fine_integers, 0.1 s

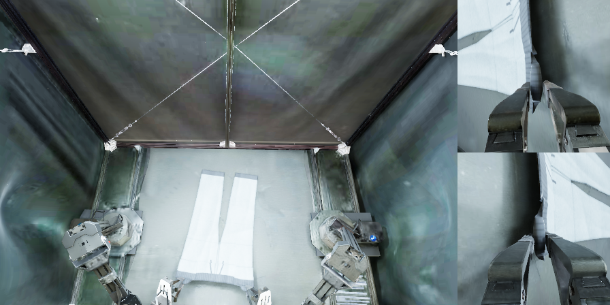R -223 -85 62, 59 52 -62, 75 -7 66, 10. L -198 170 69, 51 -53 -68, -75 12 -65, 11. Camera -225 13 1247, 45 -1 -89, 1 -100 2
-22303,-8491,6195,17884,20511,13143,1036,-19769,17042,6878,-16179,22570,-11990,1142

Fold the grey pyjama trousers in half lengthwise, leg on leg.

-23139,-8165,6541,17742,20251,13393,0,-20383,16849,6872,-15993,22229,-12395,0
